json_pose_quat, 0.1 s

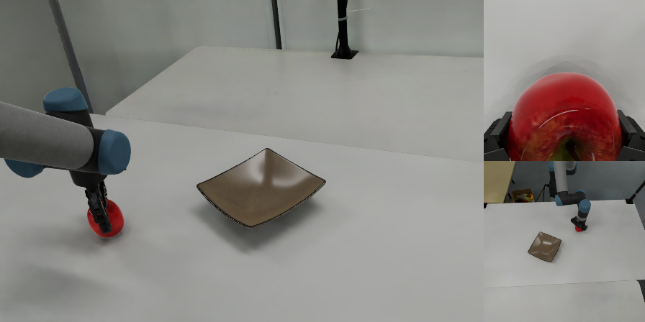R 551 282 41, -1 1 -100, -65 -76 0, 66. Camera 33 -598 735, 63 56 -53, 58 -80 -15
{"arm": {"position": [0.551, 0.282, 0.041], "rotation": [0.002, -0.939, 0.344, 0.005], "gripper": 0.066}}

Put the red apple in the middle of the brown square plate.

{"arm": {"position": [0.551, 0.282, 0.043], "rotation": [0.002, -0.939, 0.345, 0.005], "gripper": 0.026}}
